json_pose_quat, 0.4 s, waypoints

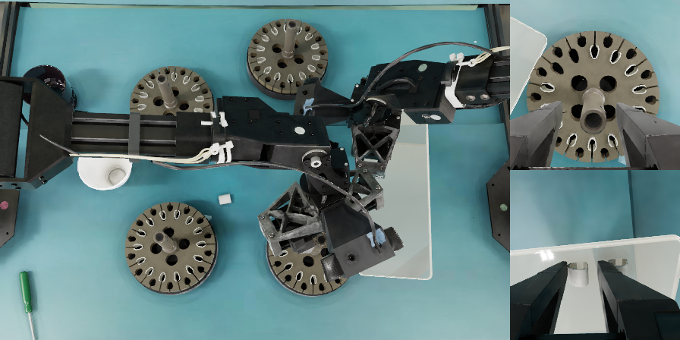R 114 -194 14, -2 -16 -99, 99 -17 1, 21. L -62 -94 117, -38 -17 -91, -41 91 0, 37. Camera -157 6 797, 28 -1 -96, 0 -100 1
{"right": {"position": [0.114, -0.194, 0.014], "rotation": [0.057, 0.762, 0.642, -0.059], "gripper": 0.021}, "left": {"position": [-0.062, -0.094, 0.117], "rotation": [0.209, 0.206, -0.955, 0.046], "gripper": 0.037}}

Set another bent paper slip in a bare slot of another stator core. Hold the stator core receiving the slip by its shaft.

{"right": {"position": [0.110, -0.196, 0.013], "rotation": [0.058, 0.762, 0.642, -0.064], "gripper": 0.000}, "left": {"position": [-0.063, -0.092, 0.113], "rotation": [0.207, 0.206, -0.956, 0.040], "gripper": 0.000}}
